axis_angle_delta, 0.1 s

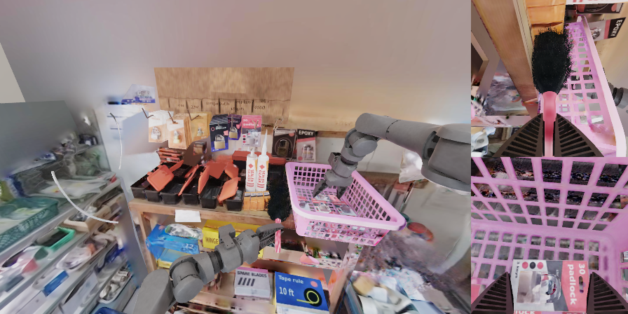R 583 -410 19, 37 -3 -93, -8 -100 0, 102. L 360 -133 28, 52 -85 -2, -1 -3 100, 12. Base. Camera -113 24 493, 93 0 -37, 1 -100 1

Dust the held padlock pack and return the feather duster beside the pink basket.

right position: 0.0 -0.2 0.2; rotation: 0.46 -0.25 -0.85 0.3; gripper: 9.0
left position: -0.1 0.0 0.2; rotation: 1.00 -0.08 -0.01 0.2; gripper: 0.0
base: 0.0 0.0 0.0
